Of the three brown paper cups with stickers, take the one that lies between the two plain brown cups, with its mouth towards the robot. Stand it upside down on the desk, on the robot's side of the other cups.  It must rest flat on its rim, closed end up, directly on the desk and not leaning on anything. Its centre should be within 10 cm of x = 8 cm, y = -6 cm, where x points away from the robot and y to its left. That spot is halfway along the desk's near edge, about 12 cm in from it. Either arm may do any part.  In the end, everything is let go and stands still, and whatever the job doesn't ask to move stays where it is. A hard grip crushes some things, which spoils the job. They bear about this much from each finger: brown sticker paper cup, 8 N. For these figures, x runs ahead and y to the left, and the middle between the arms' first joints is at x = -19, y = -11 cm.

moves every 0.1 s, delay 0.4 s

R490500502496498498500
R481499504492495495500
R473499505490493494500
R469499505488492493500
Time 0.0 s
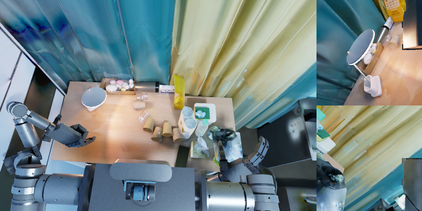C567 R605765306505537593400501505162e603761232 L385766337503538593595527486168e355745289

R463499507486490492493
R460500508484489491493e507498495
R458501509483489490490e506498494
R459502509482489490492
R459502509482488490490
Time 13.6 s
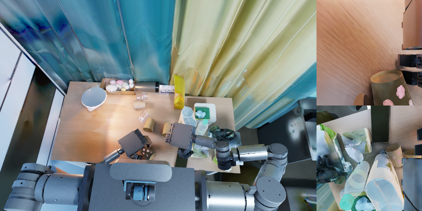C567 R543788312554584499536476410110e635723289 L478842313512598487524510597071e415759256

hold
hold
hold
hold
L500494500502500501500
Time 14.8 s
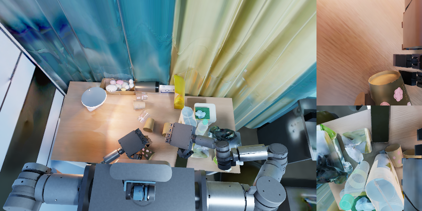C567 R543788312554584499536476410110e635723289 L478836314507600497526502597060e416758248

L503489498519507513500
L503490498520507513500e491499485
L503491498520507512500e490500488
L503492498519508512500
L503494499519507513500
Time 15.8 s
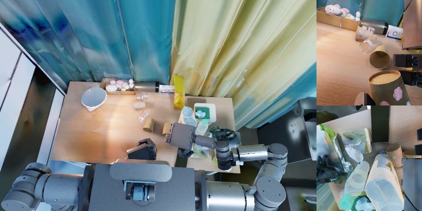C567 R543788312554584499536476410110e635723289 L479823314474566570561455565060e413755230

L501504499517506511500e495503505
L501506499516505510500
L501507499512504508500
L501506500509503506500
L500503501505502504500
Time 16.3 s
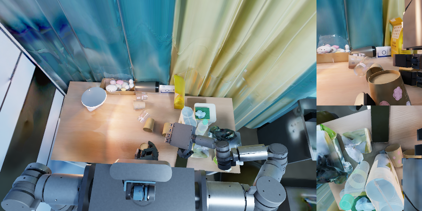C567 R543788312554584499536476410110e635723289 L481823313474527593579451537060e412755230

hold
hold
hold
hold
L501504500498500501500
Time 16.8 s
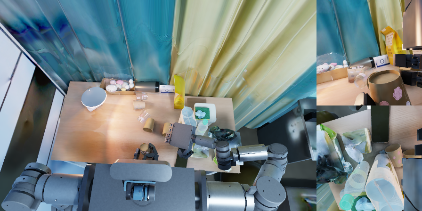C567 R543788312554584499536476410110e635723289 L481826313478507597586455523060e412756233

L501508500497500501500
L501508501497500501500
L500508501
L500506501
L500505501499500501500
L500503501
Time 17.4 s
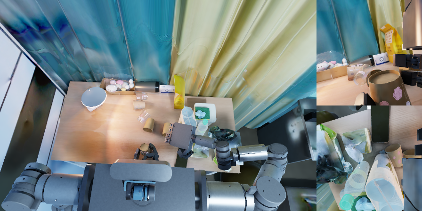C567 R543788312554584499536476410110e635723289 L481828313478510597587457524060e412757233

hold
L500500500500500500520
L499500500500500500520
L498500499500500500524e492503500
L497501499500500500518e491503500
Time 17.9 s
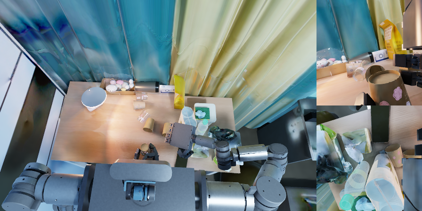C567 R543788312554584499536476410110e635723289 L481830313478511597588458525060e412757235

L498490498500500500505
L499479497
L495467495
L491460494
L478458493
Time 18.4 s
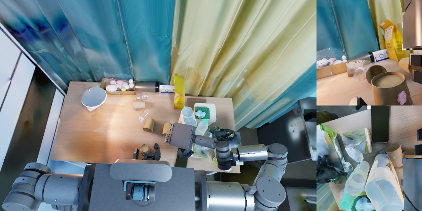C567 R543788312554584499536476410110e635723289 L480829314477511597587458525098e410757234

L465460493
L458471494
L455483496
L460490498
L468496499
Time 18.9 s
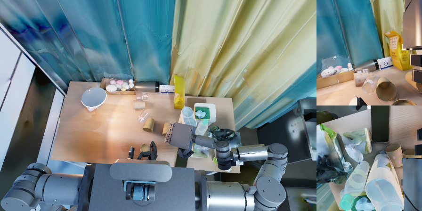C567 R543788312554584499536476410110e635723289 L473810312477512597587458526098e398755221

L483498499
L496500499
Le504500499
hold
hold
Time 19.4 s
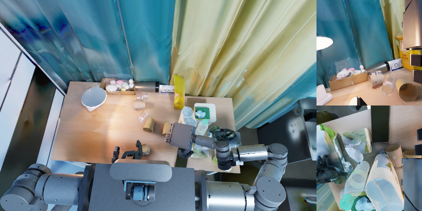C567 R543788312554584499536476410110e635723289 L453803311477510597587458525098e381753216

hold
hold
hold
hold
hold
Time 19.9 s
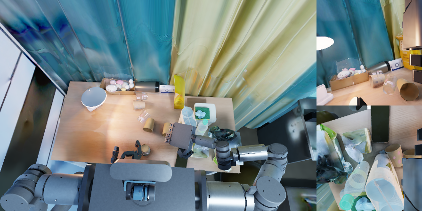C567 R543788312554584499536476410110e635723289 L452803311478510597587458525098e381752216

hold
hold
hold
hold
hold
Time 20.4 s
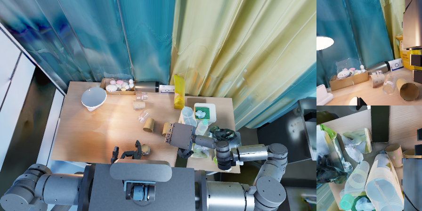C567 R543788312554584499536476410110e635723289 L452803311478511597587458525098e381752216

hold
hold
hold
hold
hold
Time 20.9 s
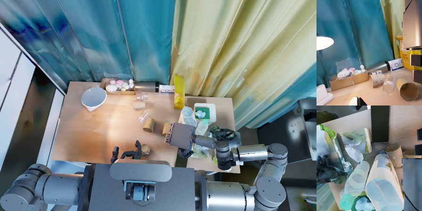C567 R543788312554584499536476410110e635723289 L452803311478511597587458525098e381752216

done
